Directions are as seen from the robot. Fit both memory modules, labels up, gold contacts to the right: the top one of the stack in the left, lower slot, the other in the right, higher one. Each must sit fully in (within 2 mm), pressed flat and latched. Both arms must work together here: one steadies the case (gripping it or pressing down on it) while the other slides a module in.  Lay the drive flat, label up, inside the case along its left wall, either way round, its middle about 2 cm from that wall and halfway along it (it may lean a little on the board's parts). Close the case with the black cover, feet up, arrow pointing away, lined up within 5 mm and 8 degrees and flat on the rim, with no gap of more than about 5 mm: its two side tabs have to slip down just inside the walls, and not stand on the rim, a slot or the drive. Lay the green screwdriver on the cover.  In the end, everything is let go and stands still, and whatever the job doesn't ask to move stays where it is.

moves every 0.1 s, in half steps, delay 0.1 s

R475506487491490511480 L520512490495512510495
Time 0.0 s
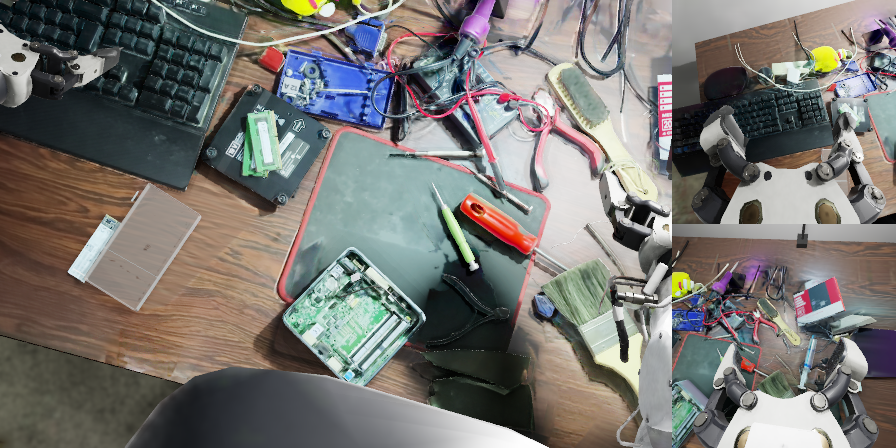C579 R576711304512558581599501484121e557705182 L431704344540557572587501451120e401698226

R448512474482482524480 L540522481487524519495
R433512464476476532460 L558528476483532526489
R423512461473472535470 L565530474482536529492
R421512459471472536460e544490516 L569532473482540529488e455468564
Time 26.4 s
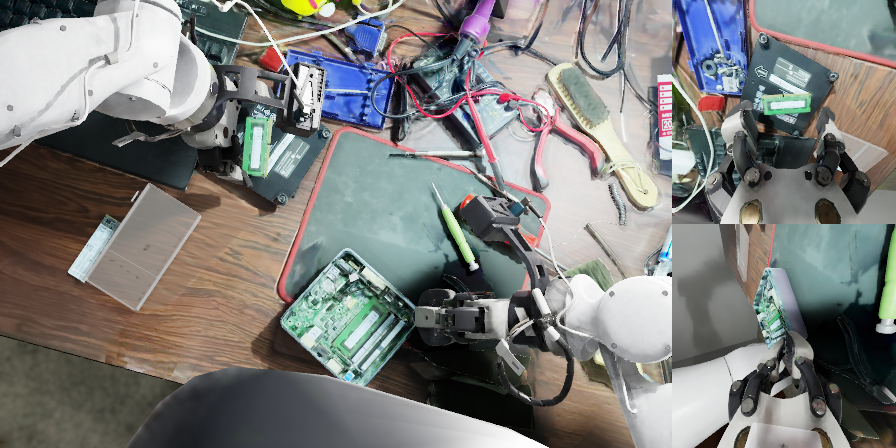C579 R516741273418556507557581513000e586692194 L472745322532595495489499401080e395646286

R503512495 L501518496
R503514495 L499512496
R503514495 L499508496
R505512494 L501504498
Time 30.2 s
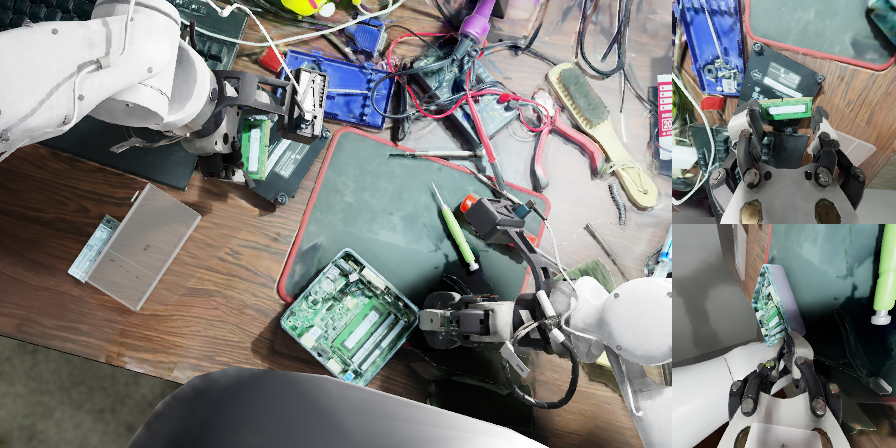C579 R517741272418557507558581513000e589690194 L473741319533594495488499401065e393644285

L502496501
L502496501
L502496501
L502496501
L502496501
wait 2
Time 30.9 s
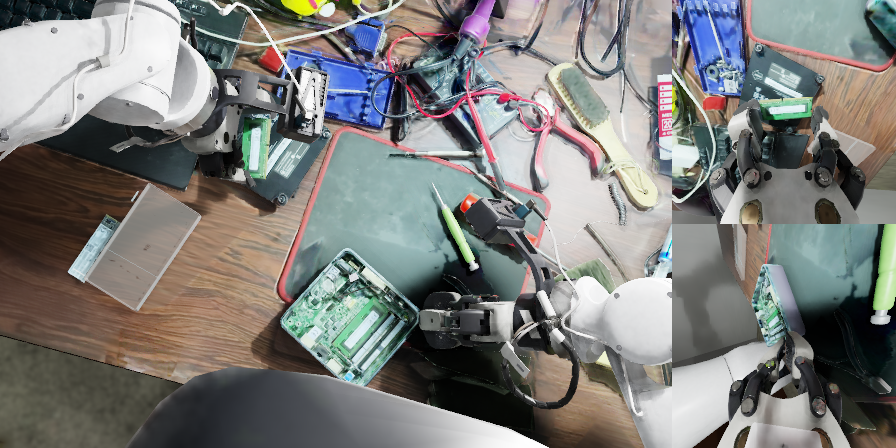C579 R517741272418557507558581513000e589690194 L473740320533594495488499401065e393644285

hold
R500504500
hold
hold
hold
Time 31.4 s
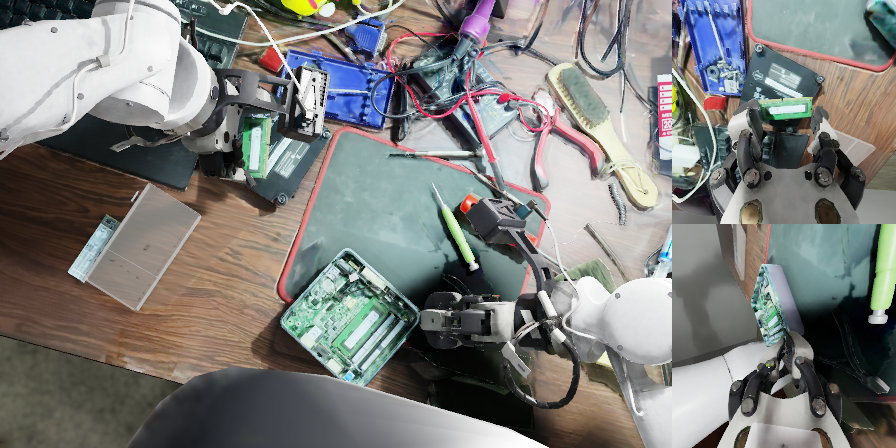C579 R517741272418557507558581513000e589690194 L473740320533594495488499401065e393644285

R498512501
R500516500
R501514498
R503514497
R503512497
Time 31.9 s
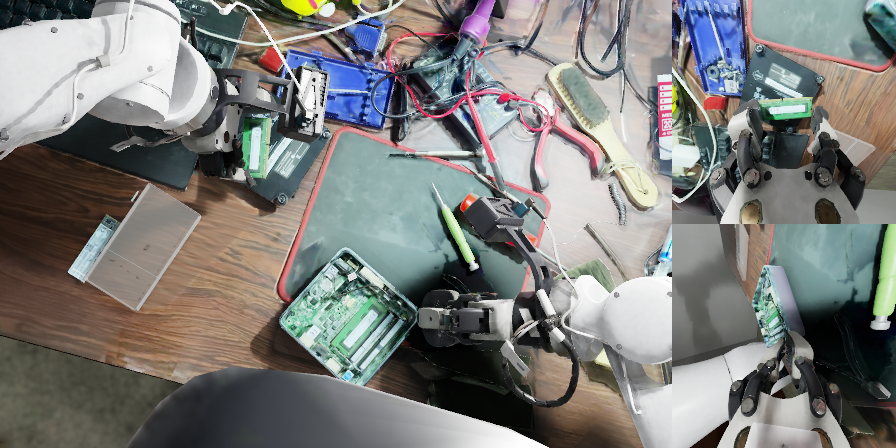C579 R517741273417556507556581514000e588690194 L473740320533594495488499401065e393644285

R503510497
R503510497
R503508497
R503508497
R503508497
R503508497
R503508497
R503508497
R503508497
R503508497 L517498468504512507490
R503508497 L537494436508524514490
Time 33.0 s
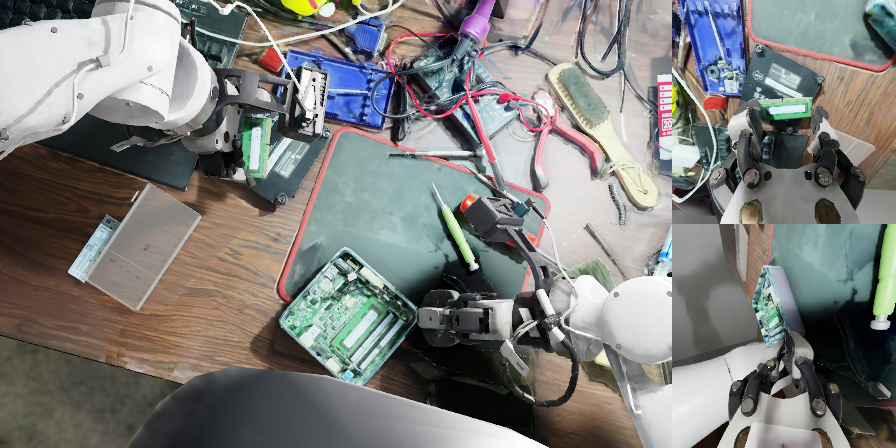C579 R517741273417556507556581514000e588690194 L473740319532595496487500401065e393644286

R503508497 L560488402511536515490
R503510497 L562486395514540519490
R503510497 L564490389512544519490
R503510497 L564494389512544519490e580522522
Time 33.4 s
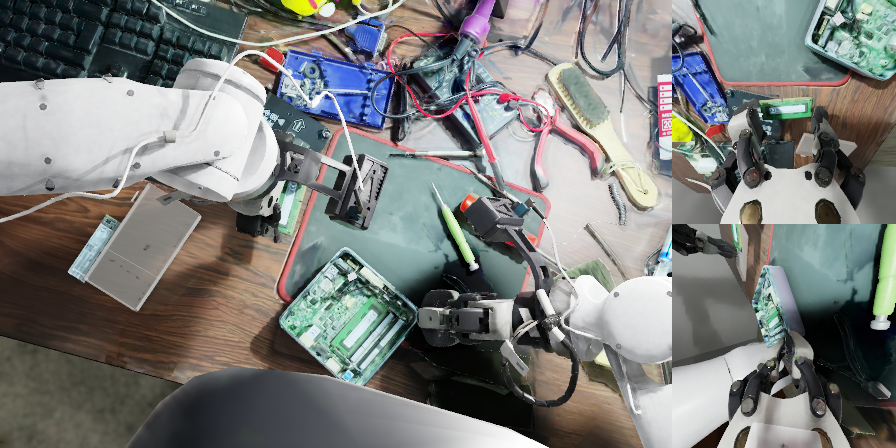C579 R517741273417556507556581514000e588690194 L484738301518598498464505407065e402644289

R503510497 L565500390515542521490e594530515
R503510497 L568506385512542519490
R503510497 L556508402509536516490
R503510497 L543510422508528512490
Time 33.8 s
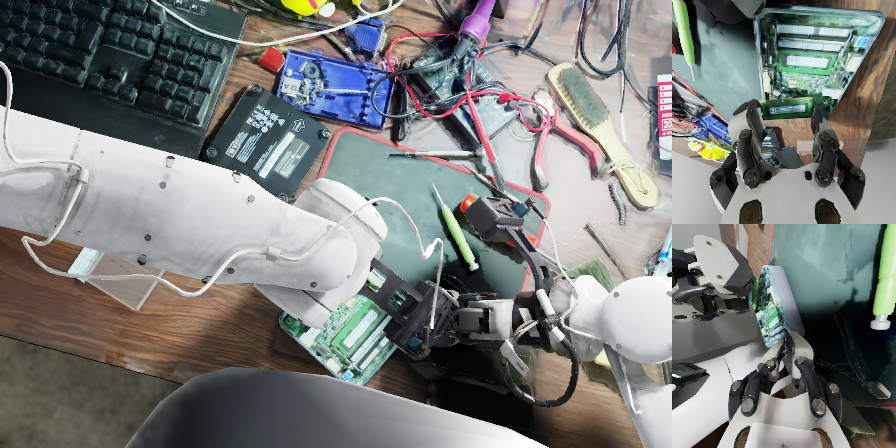C579 R517741273417556507556581514000e588690194 L496738281504600505438507422065e420647292

R503510497 L527508450507518508490
R503510497 L517508468504512505490e552480501
R503510497 L505506488e530478503
R503510497
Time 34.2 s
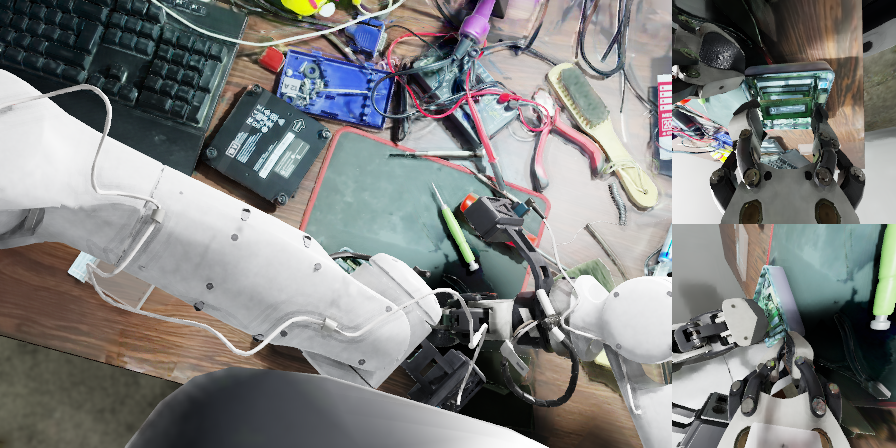C579 R517741273417556507556581514000e588690194 L501739271500600508429506430065e433648292

R503512497
R503512497
R503510497
R503510497
R503510497
R503510497
R503510497 L502504499
R503508497 L504506499
R503508497 L505508496
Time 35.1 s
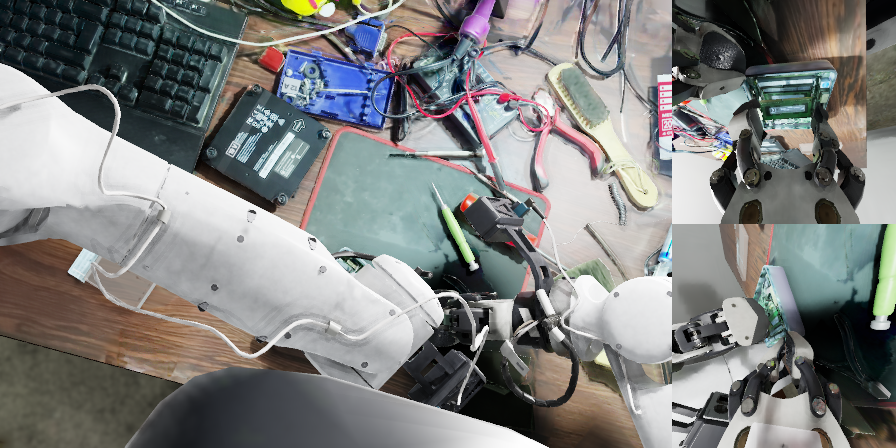C579 R517741273417556507556581514000e588690194 L502739271500600509429506430065e434646292

R503508497 L505510494e521484500
R503508497 L505510494e523480501
R503508497 L502508501
R503510497 L500506500
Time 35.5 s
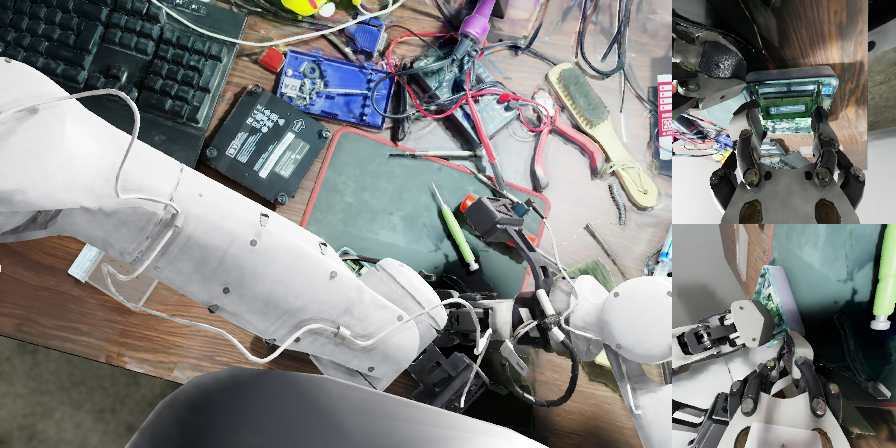C579 R517741273417556507556581514000e588690194 L502741271500600509429506430065e437644292

R503510497
R503510497
R503510497
R503510497
R503510497
R503510497
R503510497
R503510497 L501500498
R503510497 L501500496
R503510497 L499500496
R503510497 L497500497
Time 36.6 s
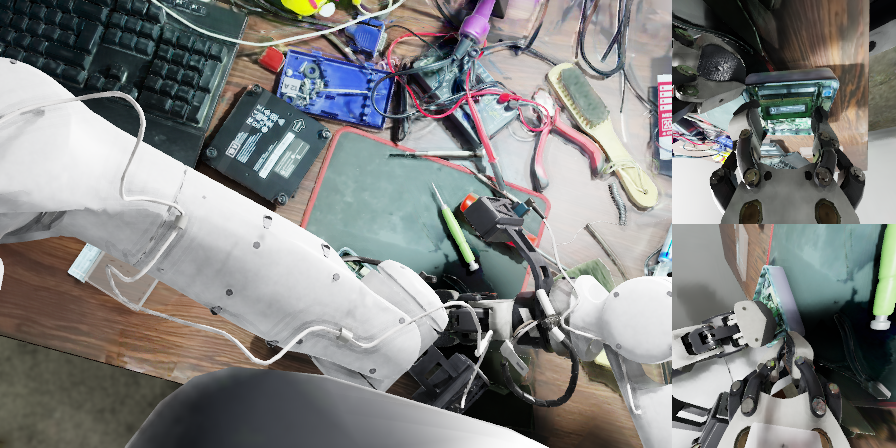C579 R517741273417556507556581514000e588690194 L503742270500600509429506430065e437644292

R503510497 L496500495e509486502
R503510497 L494500495e509482502
R503510497 L496498499
R503510497
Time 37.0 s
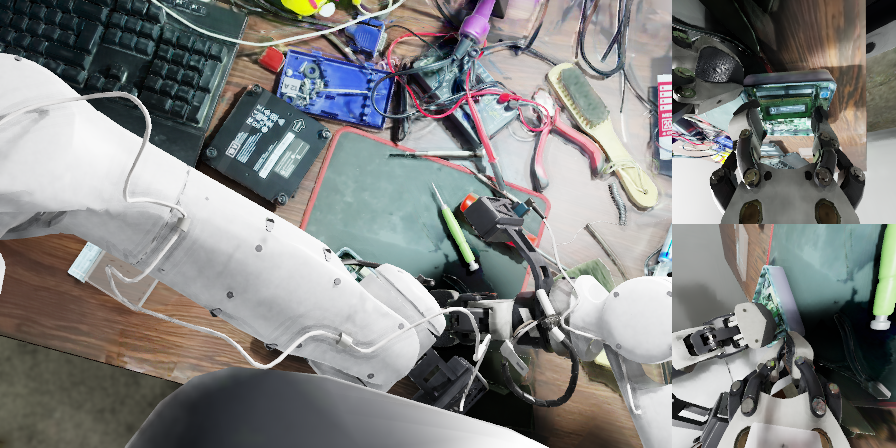C579 R517741273417556507556581514000e588690194 L502742270500600509429506430065e438643293

R503510497
R503510497
R503510497
R503510497
R503510497
R503510497
R503510497 L499502498499500502490
R503510497 L499502498495500506490
R503508497 L502502499495500506490
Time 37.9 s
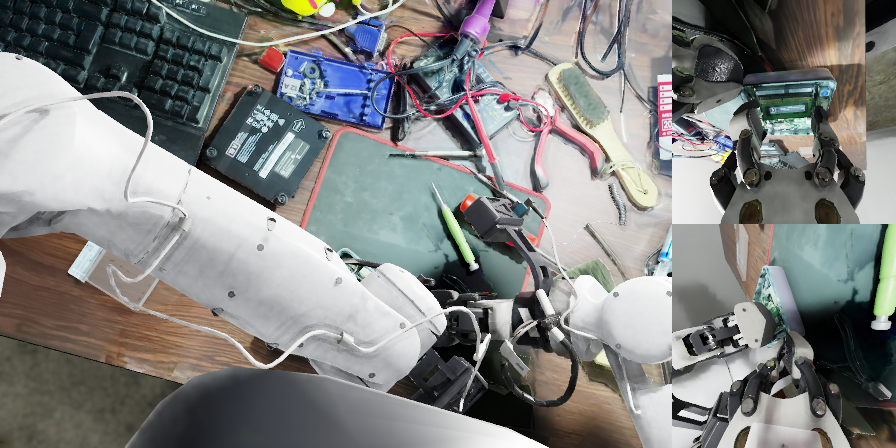C579 R516741273417556507556581514000e588690194 L502742270499600508429505430065e439642293

R505508496
R505508496 L502500499498500501490
R505510496 L502500499497500503490
R505512496 Le508492500
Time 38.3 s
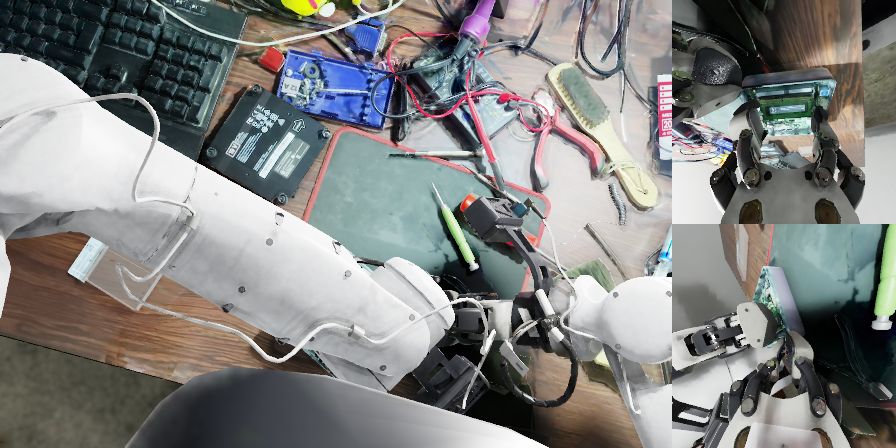C579 R516741273417556507556581514000e588690194 L502742270497600506429502430063e440642292

R505512496 L502502499500500500487e506492500
R505514496 L500500500500500500492
R505514496 L500500500500500500492
R505514496 L500500500498500501492
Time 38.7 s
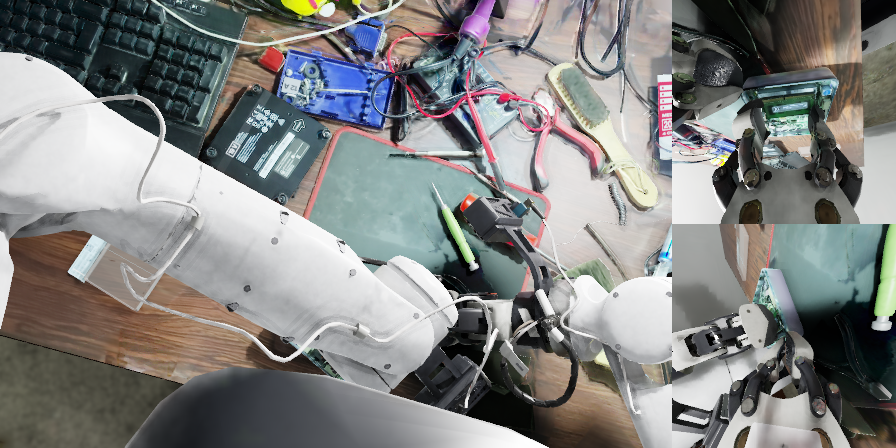C579 R516741273417556507556581514000e588690194 L502742269496600506429502430057e441641292

R505512496
R505510496
R505510496
R505510496
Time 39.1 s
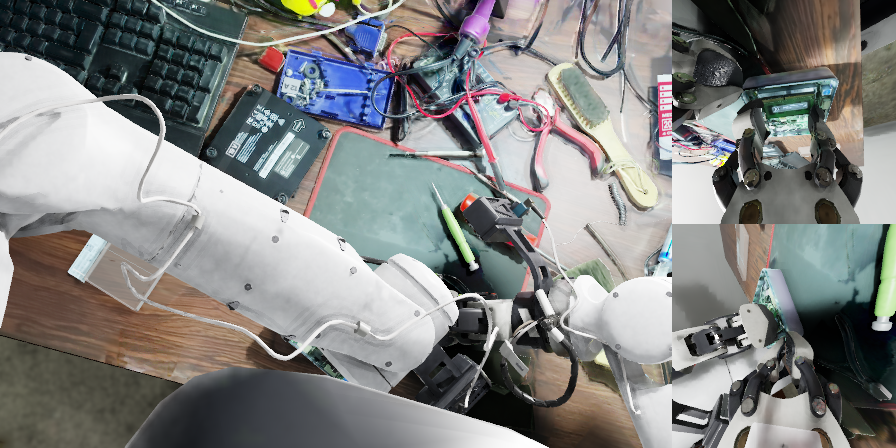C579 R516741273417556507556581514000e588691194 L502742269496600505429501430057e441641292

R505510496 L500500500500500500514
R505510496 L500500500500500500509
R505508496 L501500502500500500506
R505508496 L503498503
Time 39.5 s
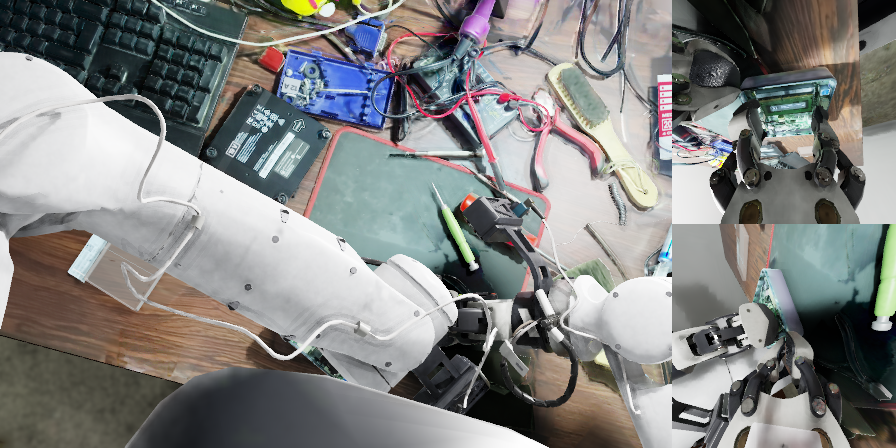C579 R516741273417556507556581514000e588691194 L502742269496600505429500430066e441641292

R505508496 L503498503
R505510496
R505510496 L501494502
R505512496 L501488502
R505512496 L500488500499494496480
R505514496 L498492499496488493480
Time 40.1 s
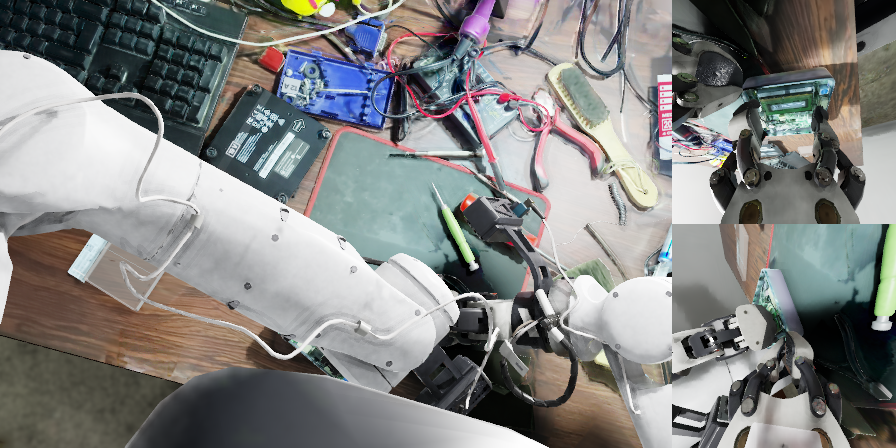C579 R516741273417556507556581514000e588691194 L502741269496600505429501429062e440641292

R505514496 L495496497492488494477
R505512496 L496498495493490496488
R505512496 L499500496497494497493
R505510496
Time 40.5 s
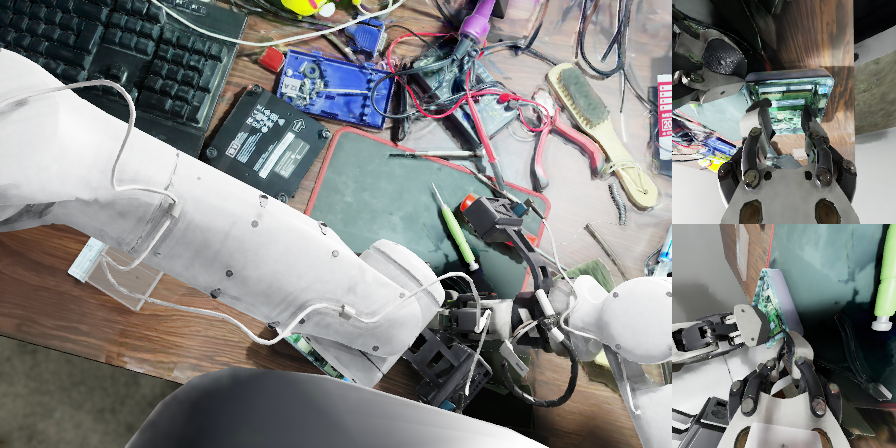C579 R516741273417556507556581514000e588691194 L502740269500600501435501424037e436641293

R505510496
R505508496
R505508496
R505508496
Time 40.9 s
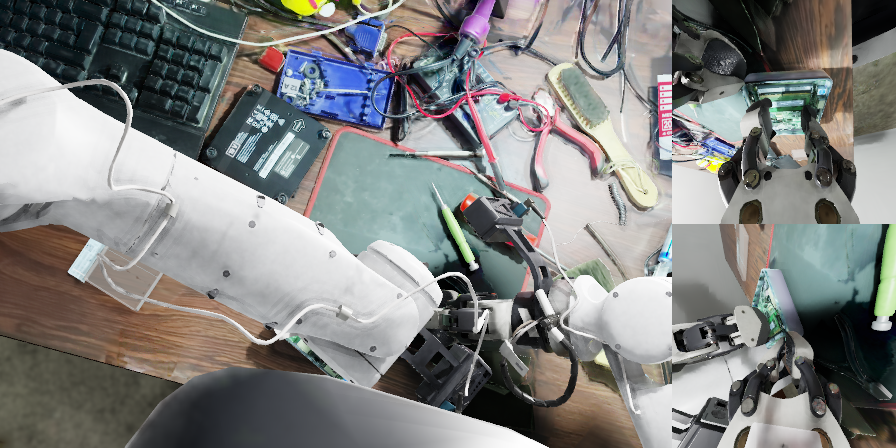C579 R516741273417556507556581514000e588691194 L502740269500600501435501424037e436641293

R505508496
R505510496
R505510496 L502504499500498500500
R505512496 L502506499500494500500
R505512496 L502508499
R505512496 L502508499
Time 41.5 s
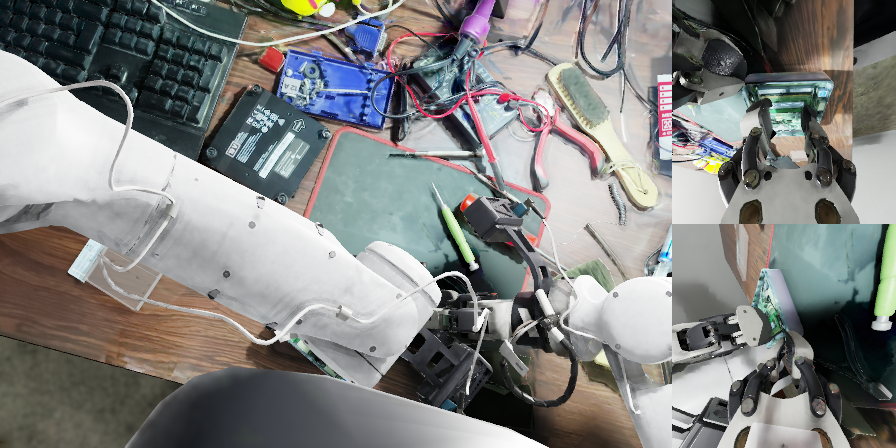C579 R516741273417556507556581514000e588691194 L502741268501600501437501423037e436642293

R505514496 L502508499
R505514496 L502508499501502502500
R505512496 L501508498
R505512496 L501506498500504500500
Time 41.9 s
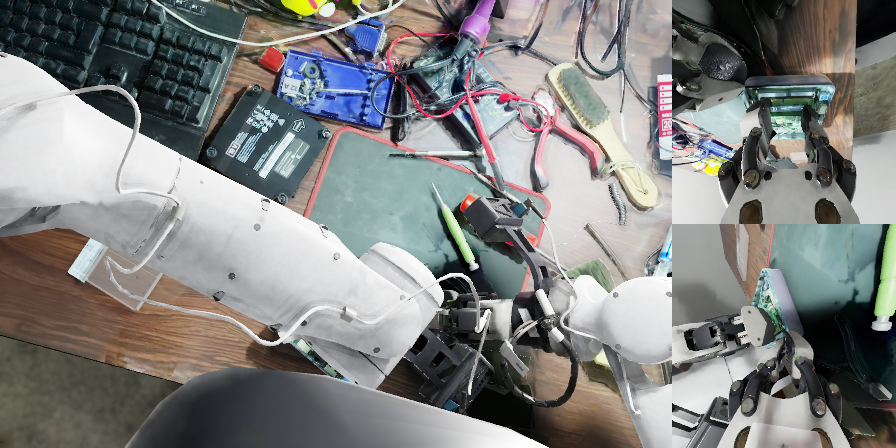C579 R516741273417556507556581514000e588691194 L503742268500600501437501423037e437642293

R505510496 L501506498
R505510496 L501506498
R505508496 L503506495
R505508496 L503504495
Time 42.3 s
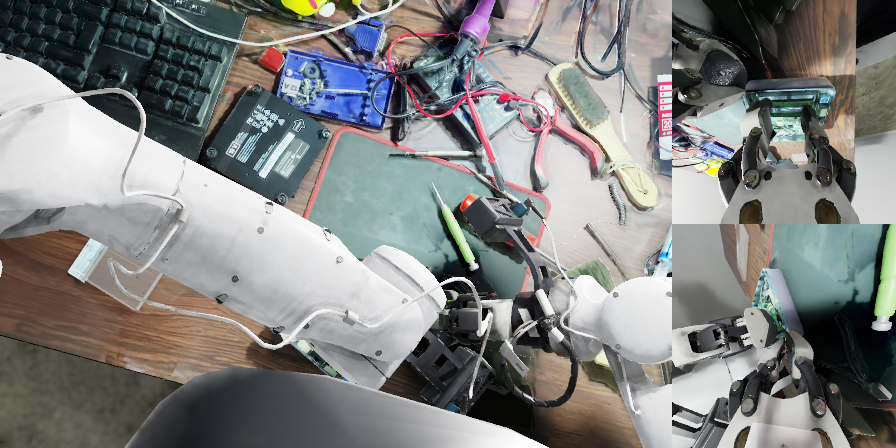C579 R516741273417556507556581514000e588691194 L503743268501600501436501424037e438643293

R505508496 L503502495
R505508496 L503500497
R505510496 L505500496
R505510496 L505500496
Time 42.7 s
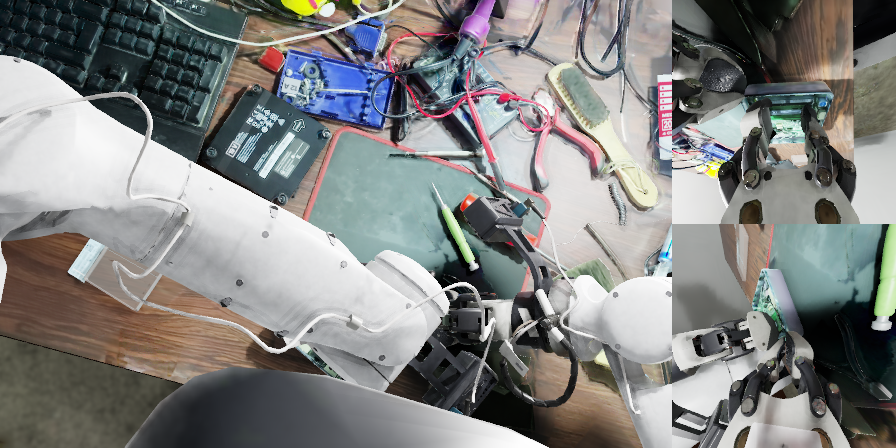C579 R516741273417556507556581514000e588691194 L504743267501600500435501424037e438643292

R505512496
R505512496
R505512496
R505512496
R505514496
R505514496
R505512496
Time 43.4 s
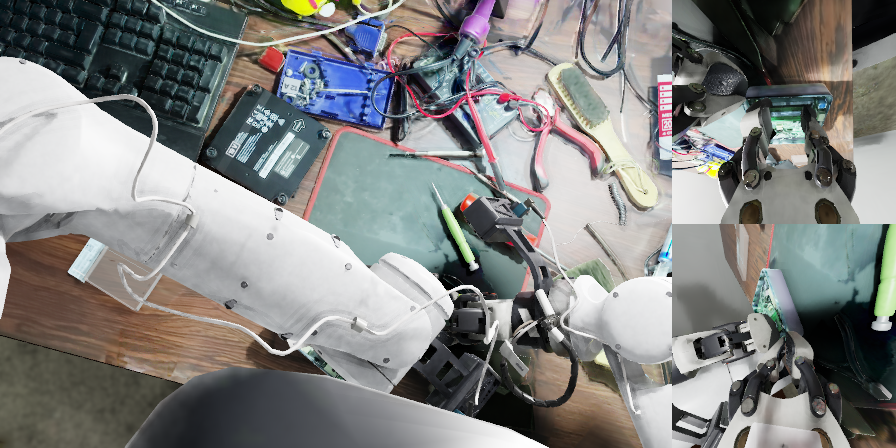C579 R516741273417556507556581514000e588691194 L505743266501600500435501424037e439644292

R505510496
R505510496 L498496501
R505510496 L498492501
R505508496 L494494506
R505508496 L490496514
R505508496 L491498511
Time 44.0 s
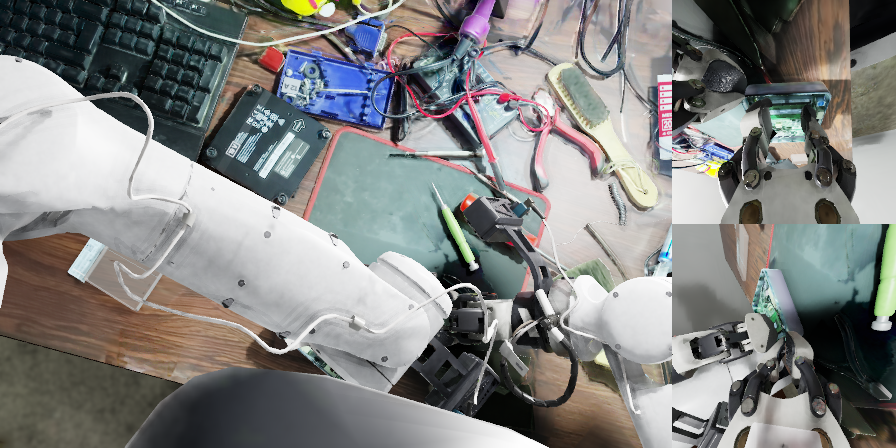C579 R516741273417556507556581514000e588691194 L504742267500600500436500424037e439643292

R505508496 L495502506
R505510496 L500506500
R505510496 L500508500
R505512496 L502508499
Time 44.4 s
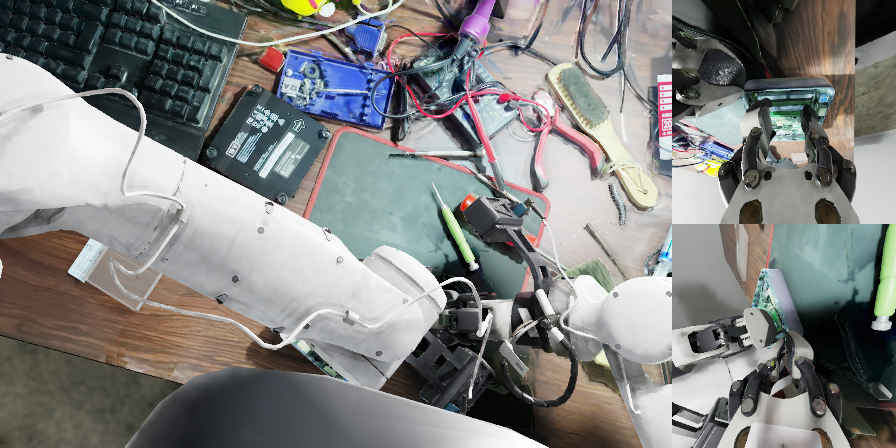C579 R516741273417556507556581514000e588691194 L503743268500600501436501424037e438643293

R505512496 L503504497
R505512496 L505502494
R505514496 L505502494
R505514496 L505502494
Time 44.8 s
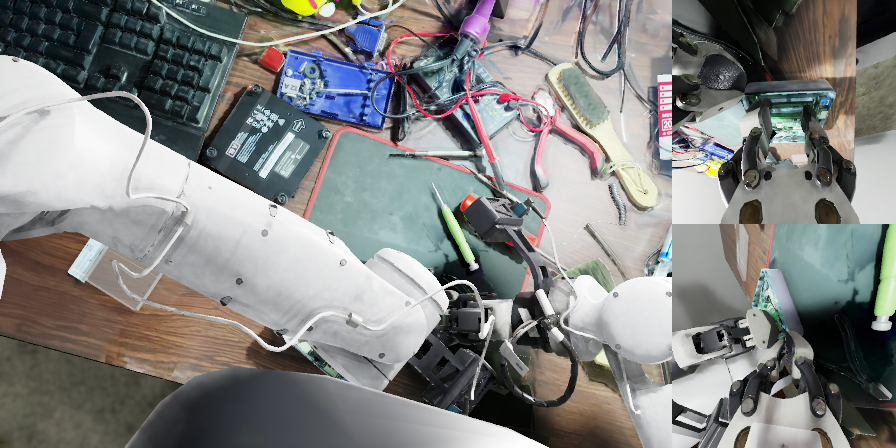C579 R516741273417556507556581514000e588691194 L504743267500600501435501424037e438643292

R505512496 L505502494
R505512496 L506502492
R505510496 L505502494
R505510496 L501502496
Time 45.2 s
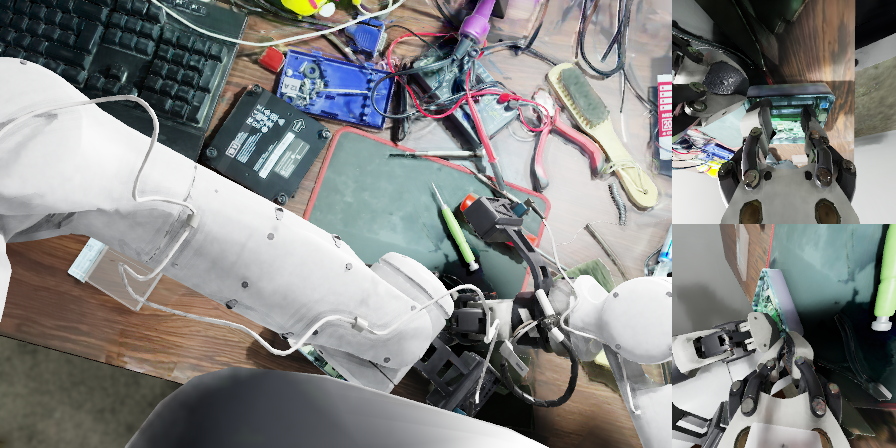C579 R516741273417556507556581514000e588691194 L505743267500600501435501424037e439644292

R505510496
R505508496
R505508496
R505508496
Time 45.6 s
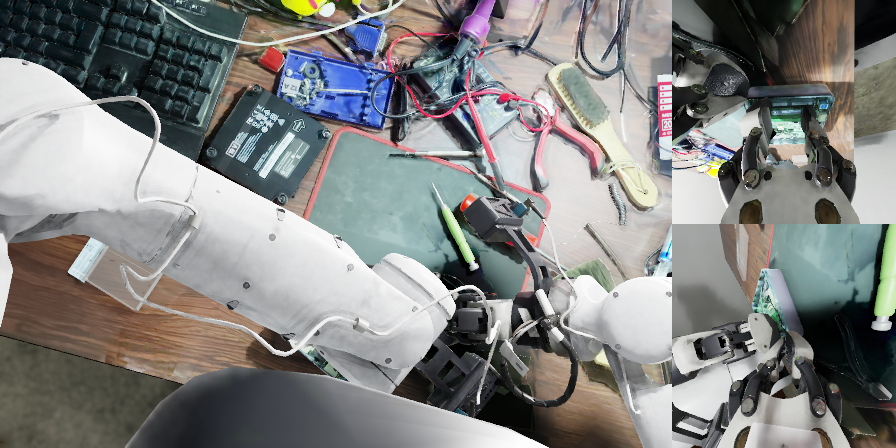C579 R516741273417556507556581514000e588690194 L505743267500600501435501424037e439644292

R505508496
R505510496
R507496496 L496490499
R509482495 L494478500
R538458493 L461468529497498497510
R565438493 L429464555496498493510
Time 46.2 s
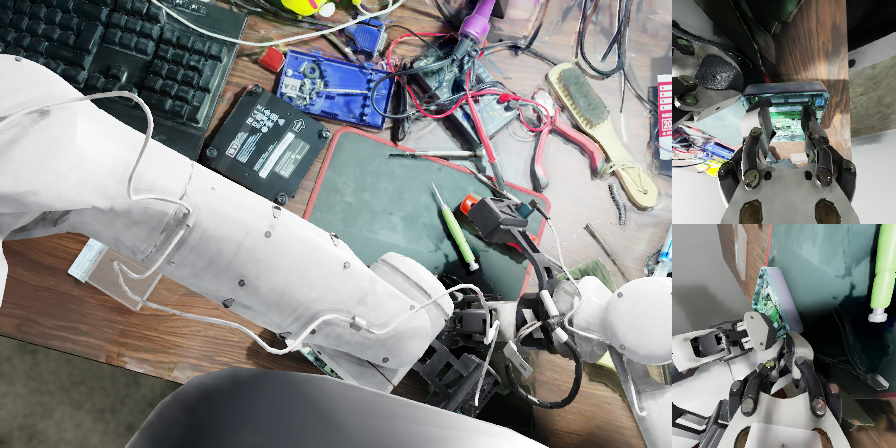C579 R518739272418557507557581513000e590689194 L503741267501600499435500424038e436642293

R580454507506496479514 L405476573495494491520
R572474518511492461507e546448520 L399488568492494488515e353486490
R563482529515488454506e541450533 L389500555490494488515e347498471
R564490533515488447500 L384506537488492487508
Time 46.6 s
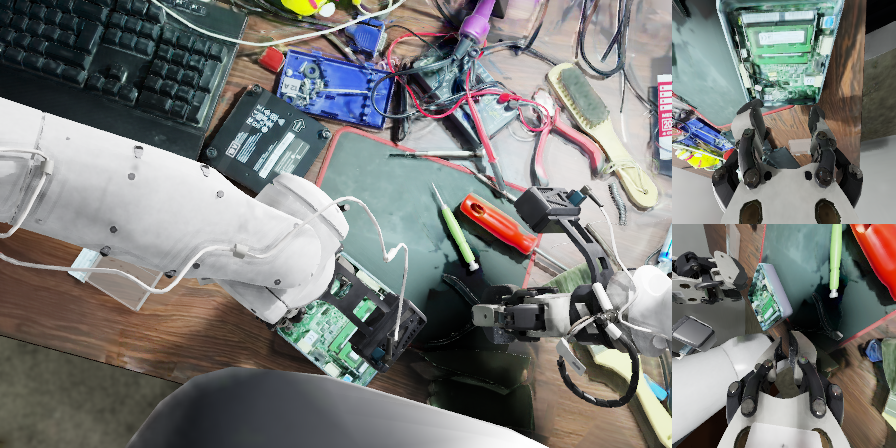C579 R533732274429570506570569518008e598681194 L485737280508600495437501422059e411637292

R560490534515488447505 L380512526488492487510
R559488534516486449505 L375516523490492488507
R559488534514486450508e519460540 L377516521488492489510
R559488534514488450505e519456542 L377516521488492489506
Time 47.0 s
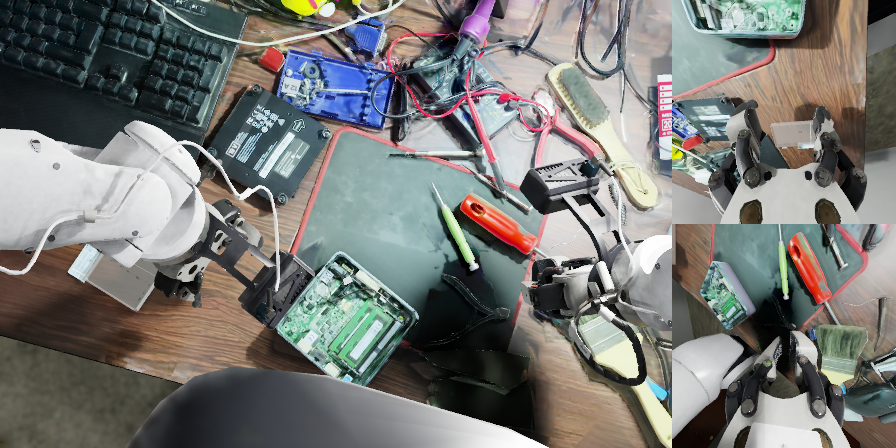C579 R546731280459591510588537530012e602675202 L462739286518598489440502420071e385636281

R562488533516488449507 L376516525490492488509e414500417
R558488533514486450505 L375518523490492488507e430498421
R545490526511488459505 L395514519491492490508
R534490521511492467500e509468529 L411512517491492492505
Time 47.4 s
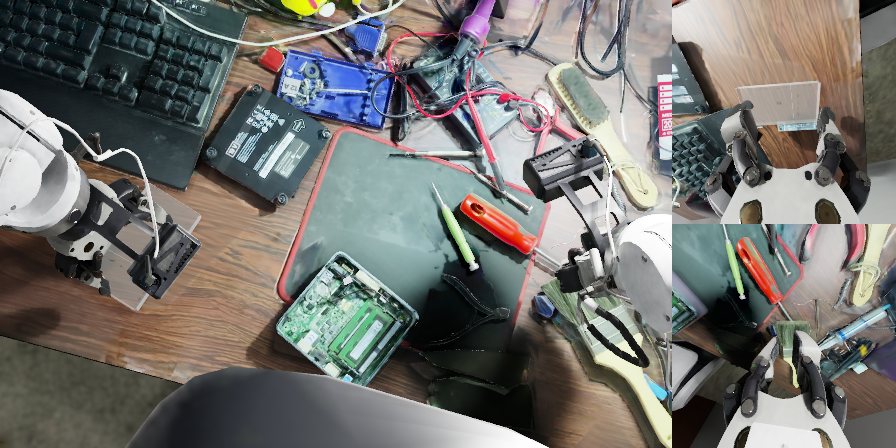C579 R559730286492598517592501540020e604669209 L438742291527595483443501418082e369635267

R523494514508496477500e513464521 L444508509494496495500
R518494511504496484500 L462506505498496499500
R508496506502498493500 L485500500
L492502500
